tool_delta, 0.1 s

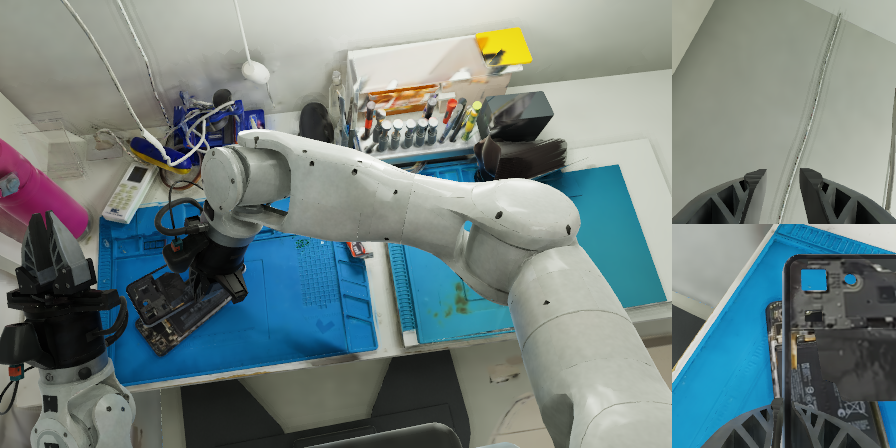R -204 746 181, -42 82 -40, -58 9 81, 4. L -326 527 207, -8 -54 84, 95 -29 -9, 17. Camera 834, 0 93 37, 100 0 0

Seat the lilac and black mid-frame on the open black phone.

R503504511500495494496 L500495495502499502501
